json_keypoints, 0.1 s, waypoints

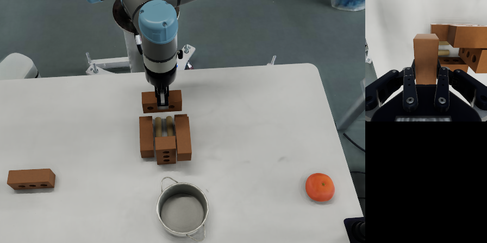R 384 245 118, 1 0 -100, 88 47 1, 37. Camera 842 485 973, -43 -17 -88, -40 92 2
{"arm": {"points": [383.6, 244.7, 237.7, 359.1, 231.1, 117.5, 409.7, 258.4, 117.8]}}

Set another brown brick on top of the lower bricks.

{"arm": {"points": [393.6, 250.2, 228.8, 385.3, 245.2, 108.8, 402.9, 254.7, 108.9]}}
